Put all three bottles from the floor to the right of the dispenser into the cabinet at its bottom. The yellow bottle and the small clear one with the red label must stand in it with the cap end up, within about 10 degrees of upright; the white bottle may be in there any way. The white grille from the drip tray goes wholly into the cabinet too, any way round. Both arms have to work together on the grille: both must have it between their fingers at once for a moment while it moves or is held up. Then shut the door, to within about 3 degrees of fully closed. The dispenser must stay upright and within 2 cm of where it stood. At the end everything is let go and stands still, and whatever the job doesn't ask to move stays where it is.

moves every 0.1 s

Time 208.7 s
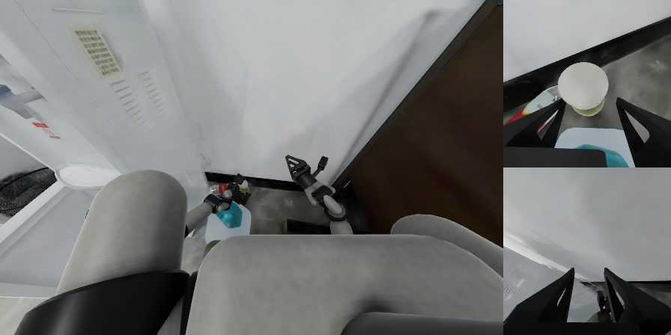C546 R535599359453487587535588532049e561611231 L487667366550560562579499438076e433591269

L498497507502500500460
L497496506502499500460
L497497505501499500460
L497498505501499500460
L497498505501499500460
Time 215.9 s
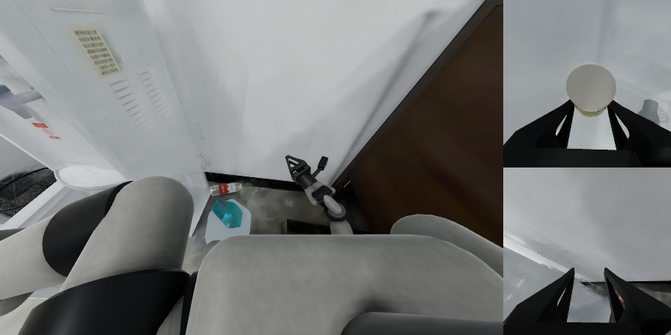C546 R535599359453487587535588532049e561611231 L375648352473560575594501534053e408559259

L501504508
L500503507
L499503506
L500504505e503504506
L500504505e503503506
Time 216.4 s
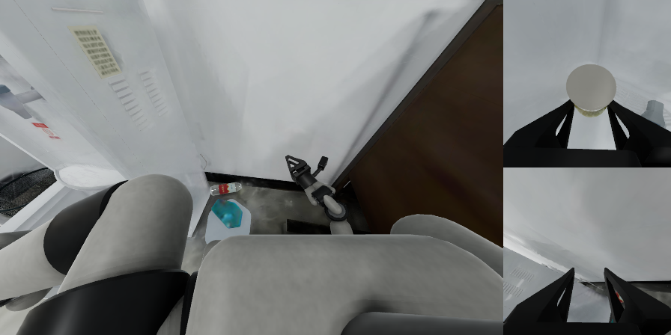C546 R535599359453487587535588532049e561611231 L375652353472560575594501534053e409563260

L501502506
L502501505501501500517
L501499504501501500517
L500498504501501500516
L500498502
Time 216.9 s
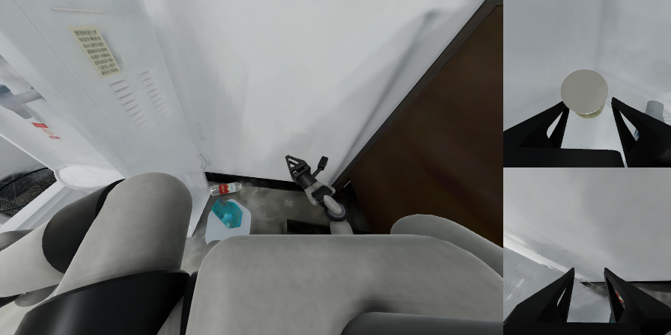C546 R535599359453487587535588532049e561611231 L375653354473560575594500533068e410564261

hold
hold
hold
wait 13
L503494490500501501500
L506486480501502501500
